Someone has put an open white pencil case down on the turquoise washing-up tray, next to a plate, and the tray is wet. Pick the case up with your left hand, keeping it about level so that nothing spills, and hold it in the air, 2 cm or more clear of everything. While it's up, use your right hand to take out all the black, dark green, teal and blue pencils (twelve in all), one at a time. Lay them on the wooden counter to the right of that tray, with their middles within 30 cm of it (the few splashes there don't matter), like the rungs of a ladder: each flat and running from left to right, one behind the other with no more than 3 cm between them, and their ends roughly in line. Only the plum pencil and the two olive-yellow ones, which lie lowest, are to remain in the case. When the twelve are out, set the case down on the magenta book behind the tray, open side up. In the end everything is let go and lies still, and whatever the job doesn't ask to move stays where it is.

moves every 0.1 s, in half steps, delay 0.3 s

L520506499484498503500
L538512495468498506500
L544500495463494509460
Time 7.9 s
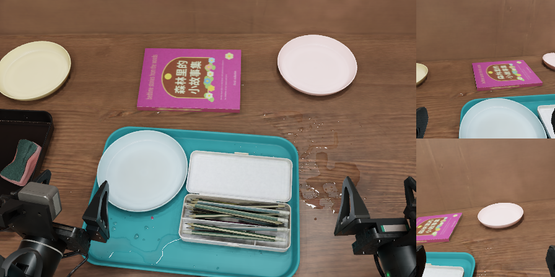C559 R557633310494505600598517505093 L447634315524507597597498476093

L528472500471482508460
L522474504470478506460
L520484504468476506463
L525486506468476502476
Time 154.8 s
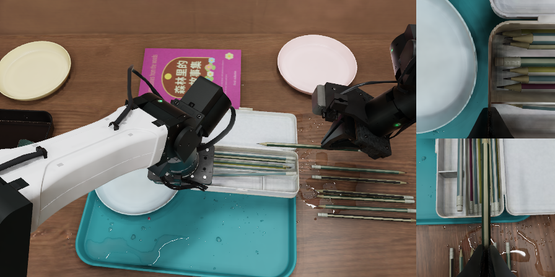C559 R547649334445583503514505599005 L485664329500597523599502490002

R576520522506492502500
R574528525504494500500
R572532523504494500500
R557552518502494500500
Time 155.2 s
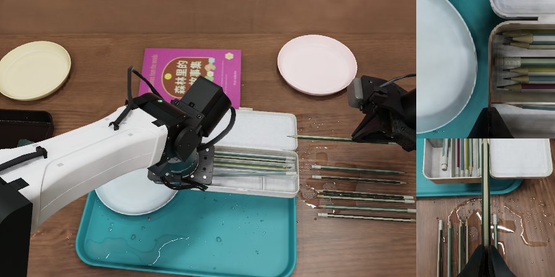C559 R559650337444583504513504599005 L485664329500597523599502490002

R547568515502494500500
R537578511500494500500
R527584510
R518584505
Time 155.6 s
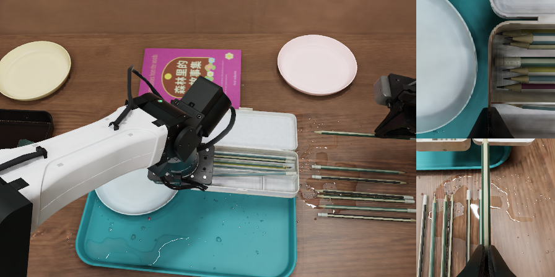C559 R571654341443582506513502599005 L485664329500597523599502490002

R508580497
R501572486494498502500
R499568480490498503500
R499560482492500503500
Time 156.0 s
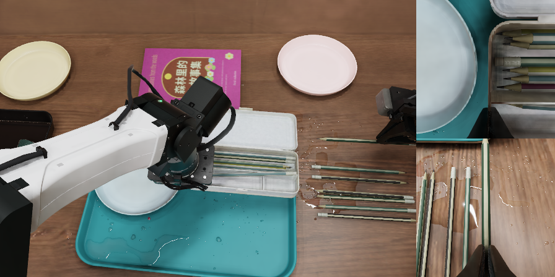C559 R577665345443582507511499599005 L485664329500597523599502490002

R497556482492500503500
R495550480492500501500
R495546482492500501500
R495538482492500503500
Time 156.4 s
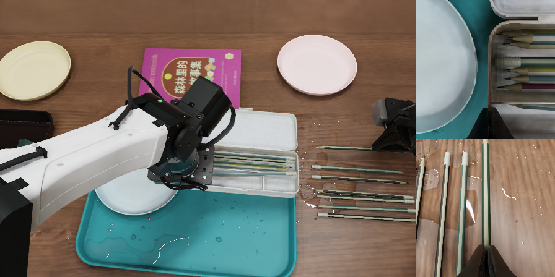C559 R577673345442581507510499599005 L485664329500597523599502490002

R495540482492500503500
R495542480492500501500
R495542480492500501500
R495538480492500503500
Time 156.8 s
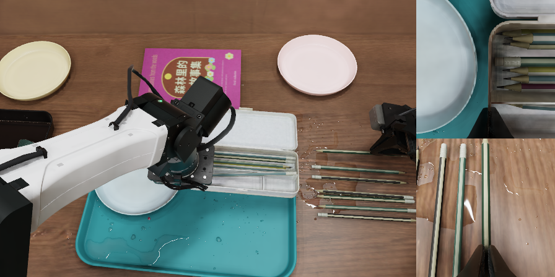C559 R577677345442581507510499600005 L485664329500597523599502490002

R495532480492500503500
R495528480492500501500
R495526482492500501500
R495524482492500501500
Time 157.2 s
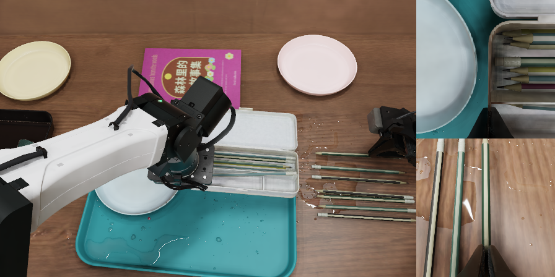C559 R577679345442581507510499600005 L485664329500597523599502490002

R495524482492500501500
R497520484494500500500
R499514490
R502508494
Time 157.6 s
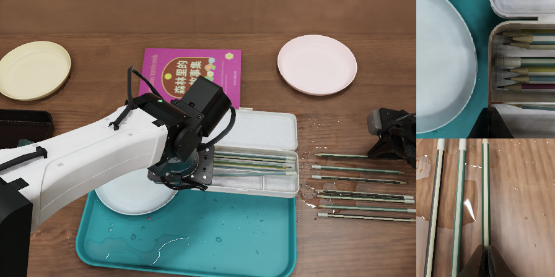C559 R577680344442581506510499600005 L485664329500597523599502490002

R502504496
R502504496
R502504498
R502504498
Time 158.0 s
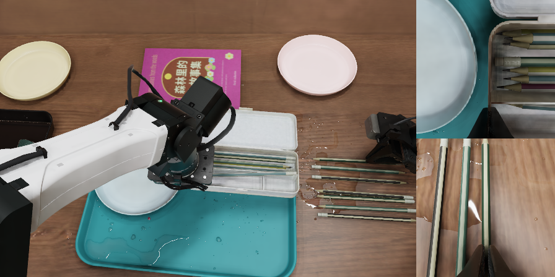C559 R576682343441581505510501600005 L485664329500597523599502490002

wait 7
R500502498498500500514
R500502498498500500511
R500498500500500500505
R498494502
R498496502
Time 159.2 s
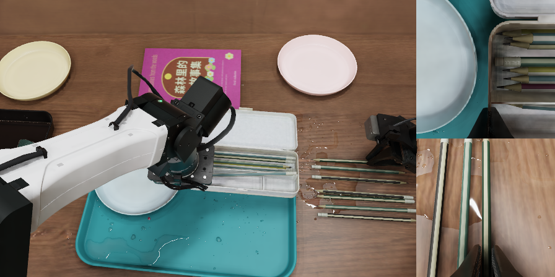C559 R577683343442582504510502600013 L485664329500597523599502490002

R498496502
R501482508506500500500
R503470512510500497500
R505444520516500495500
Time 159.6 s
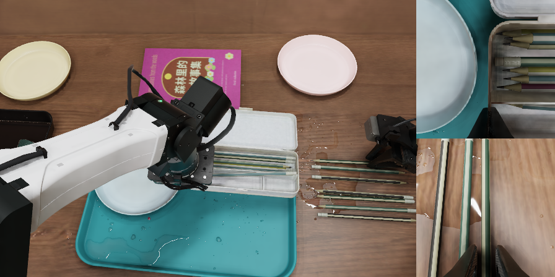C559 R577683342442582504510502600016 L485664329500597523599502490002

R510420525523500490500
R504376522519500491510
R495342514513500491510
R464342503509500491505
R442352500513500489500
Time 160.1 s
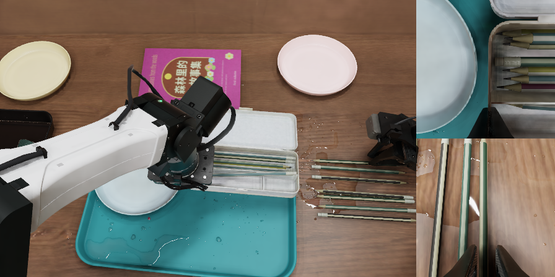C559 R577680343444582506509500600018 L485664329500597523599502490002

R417384488509500491500
R410418475504502494500
R413446466
R438462479
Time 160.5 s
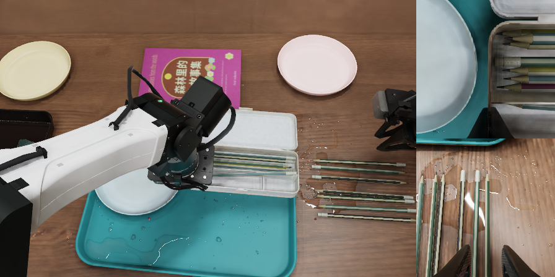C559 R573660342447585507508497600025 L485664329500597523599502490002

R437462483502504498495
R430464481502504498495
R414464474502502498495
R433464483502504498495
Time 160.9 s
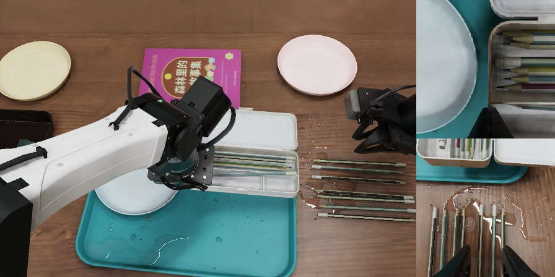C559 R560654336449586504508499600024 L485664329500597523599502490002

R433468485502506498495
R429476483502506498495
R412478476
R433474483
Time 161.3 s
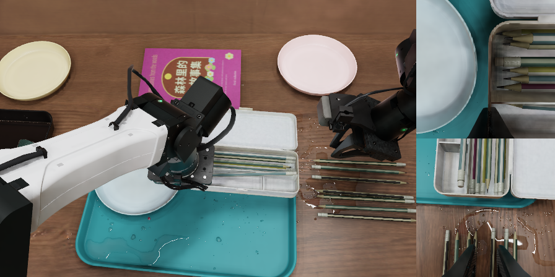C559 R549652332451587502506501600017 L485664329500597523599502490002

R435480487502506502500
R433488491502506502500
R427492487
R435490489502506502500
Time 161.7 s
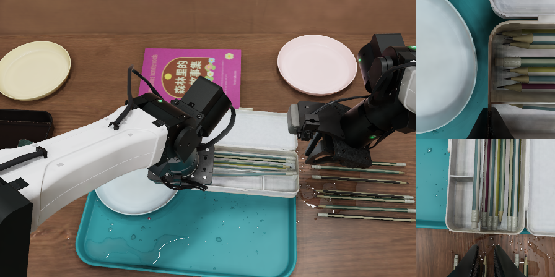C559 R538653329453588501506502600013 L485664329500597523599502490002

R455482493504506502500
R466484497504506504500
R472488500506504504500
R472490500506502504500
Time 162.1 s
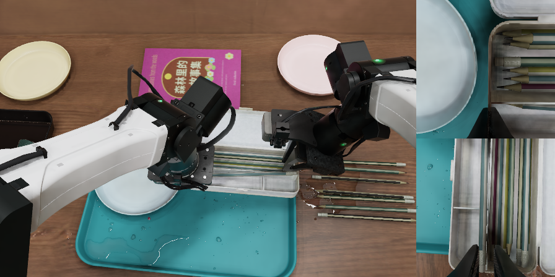C559 R529656328454589500506503600013 L485664329500597523599502490002

R472490498506502504500
R474488500504502504500
R478490498
R478492502504500504500
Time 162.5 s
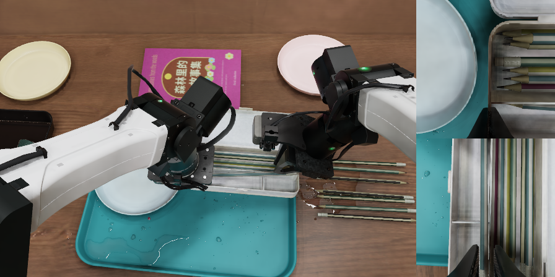C559 R526658328454589501508503600013 L485664329500597523599502490002

R478496500
R482494499
R486492497
R488490499
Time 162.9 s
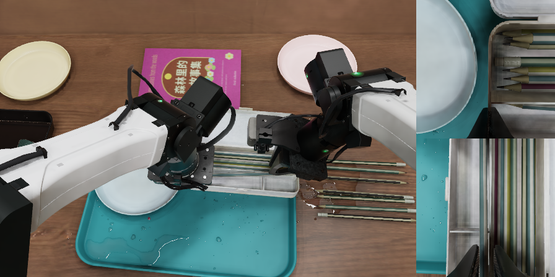C559 R524659328454589502509502600013 L485664329500597523599502490002

R486490499
R486488499
R486488499
R490488499
R492490501
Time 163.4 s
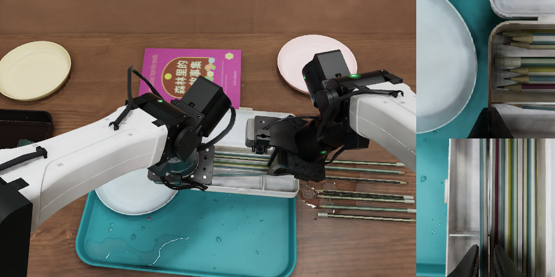C559 R523660328454589502509502600013 L485664329500597523599502490002

R494490500
R494490500
R496490500
R496490500
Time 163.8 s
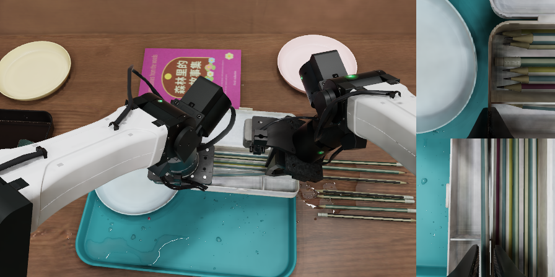C559 R522660328454589502509502600013 L485664329500597523599502490002

R498492500
R498494500
hold
hold
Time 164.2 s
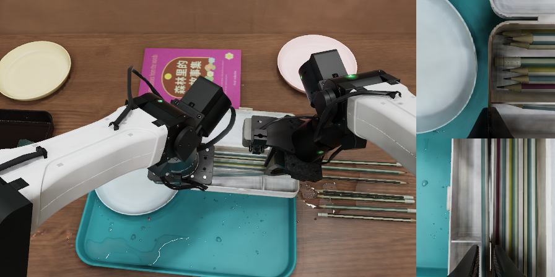C559 R522659328453588503509501600013 L485664329500597523599502490002

hold
R500504500
R502510500498500500500
R502514500
R502520498494500498500
R502522498492500499500
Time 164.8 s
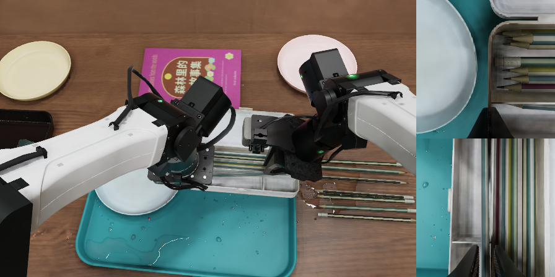C559 R521658328453588503509501600013 L485664329500597523599502490002

R502524498492500499500
R502524498492500499500
R502522498492500499500
R504522498494500498500
R504520498494500498500
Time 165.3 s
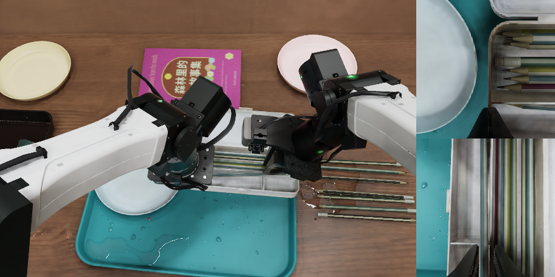C559 R521659328453588503508501600013 L485664329500597523599502490002

R504516498
R502510500
R502506500
hold
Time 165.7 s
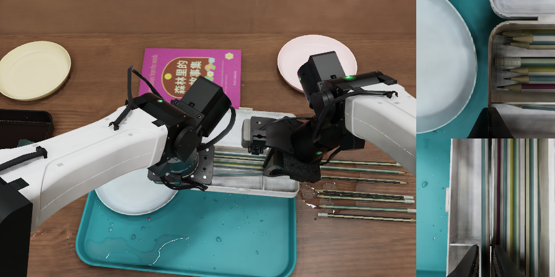C559 R521660328453588501508503600013 L485664329500597523599502490002

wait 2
R502502500500500500495
R500502500500500500495
R500502500500500500495
R500502498500500498495
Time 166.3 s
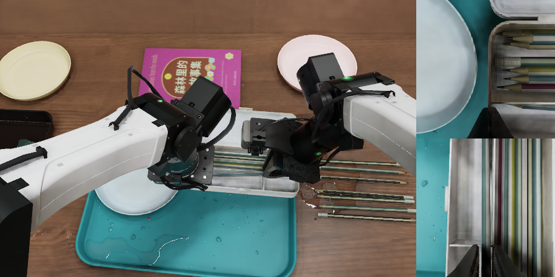C559 R521661328453588501508504600011 L485664329500597523599502490002

R502500498500500498495
hold
hold
R506500498500500500508
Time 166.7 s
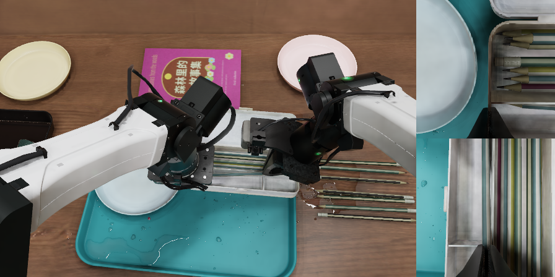C559 R521661328453588501508504600005 L485664329500597523599502490002

R510498499
R514494497
R518490497502500500500
R522482498506500500500
R524474496506500500500
R524458496512500499500
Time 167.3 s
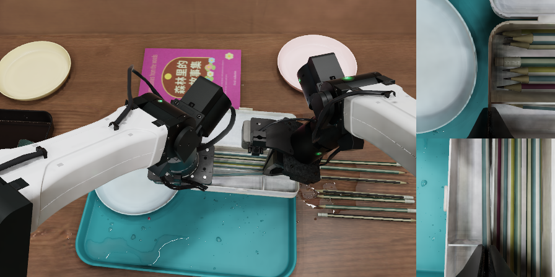C559 R522661328453588501508503600005 L485664329500597523599502490002

R518444499518500501500
R528440500512500505500
R538450497504502506500
R538460503503502508500
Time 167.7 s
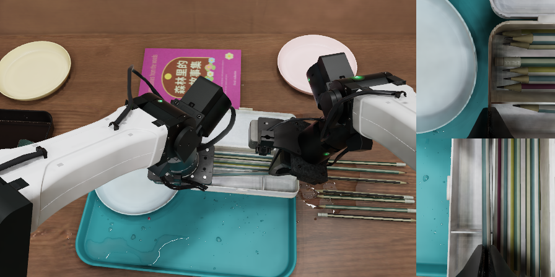C559 R524659327452588502508502600005 L485664329500597523599502489002

R519458513509500509500
R513456517511498509500
R511456515509498509500
R515458517509498509500
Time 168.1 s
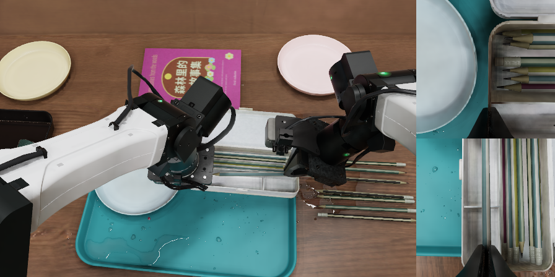C559 R530656325451587501511505599005 L485664329500597523599502489002

R515460517509498507500
R513464517509498507500
R513466515507500508500
R511470515507500508500
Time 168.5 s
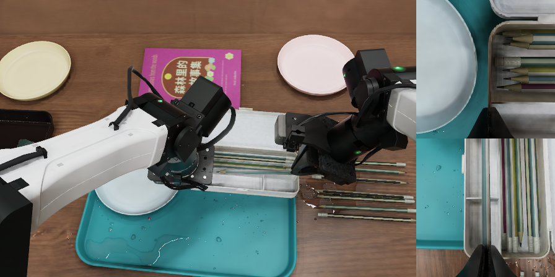C559 R533654324449586501511506599005 L485664329500597523599502489002

R507472516506500506500
R501474516506498506500
R499476514506498506500
R499478516506500504500
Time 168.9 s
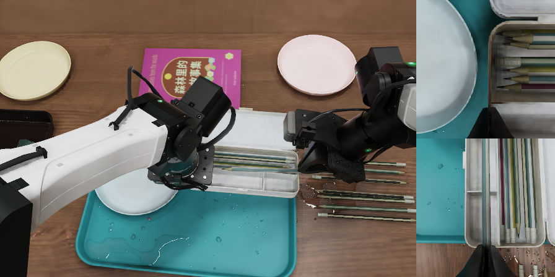C559 R535653324448585501511506599005 L485664329500597523599502489002

R501478514506500504500
R501482512506500504500
R500490506
R500494502
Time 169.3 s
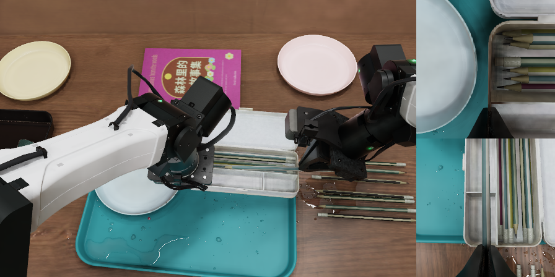C559 R535652325447585501511505599005 L485664329500597523599502489002

R500496502
R500496502
hold
hold
